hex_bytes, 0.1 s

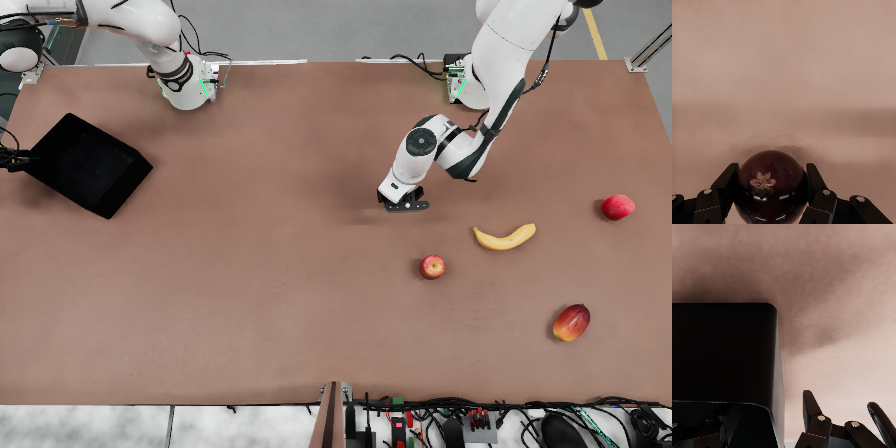R -1000 961 569, 36 76 54, -86 4 51, 55. L 186 1015 424, 0 100 0, -100 0 -4, 59. Camera 1043, -1 94 33, 100 1 0

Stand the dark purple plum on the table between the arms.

8008008008008008006107CB82E73E7F97FE7FAC90
